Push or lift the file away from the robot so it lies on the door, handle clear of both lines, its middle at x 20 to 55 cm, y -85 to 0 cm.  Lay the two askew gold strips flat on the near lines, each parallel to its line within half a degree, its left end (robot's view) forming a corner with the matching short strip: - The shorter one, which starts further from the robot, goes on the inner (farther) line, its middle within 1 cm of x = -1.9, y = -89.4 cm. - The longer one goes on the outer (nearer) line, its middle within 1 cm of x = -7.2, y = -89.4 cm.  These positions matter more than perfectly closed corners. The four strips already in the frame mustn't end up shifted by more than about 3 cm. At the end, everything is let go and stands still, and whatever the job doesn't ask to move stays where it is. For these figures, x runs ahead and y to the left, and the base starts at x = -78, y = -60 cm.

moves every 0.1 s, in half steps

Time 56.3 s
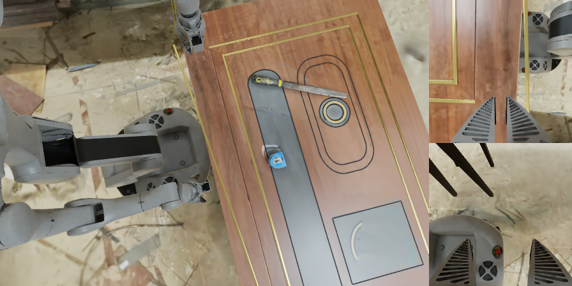C581 R484817251520598505524500403119e394702242 L478738387499600500404500471022e416599401 E500530

L457498514e461502534
L464502514500496500500e464508530
L448512512
L445516515500496502500
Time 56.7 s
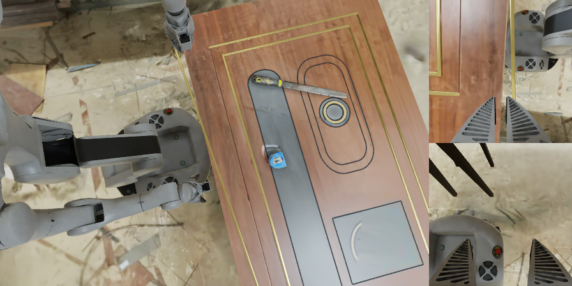C581 R484817251520598505524500403119e394702242 L469739389499600500405499469022e408599407 E500530

L462508513
L469506511
L482504508500496500500
L488508507
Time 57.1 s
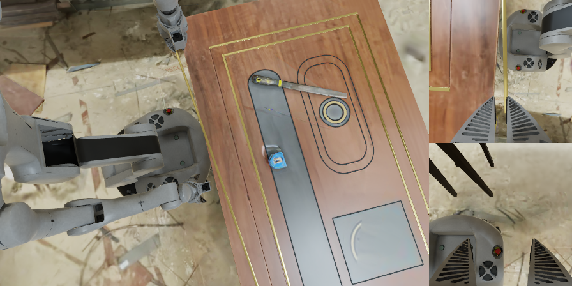C581 R484817251520598505524500403119e394702242 L465740390500600500405500468022e404600409 E500530

L488512507
L484514506
L484514506
L486512505
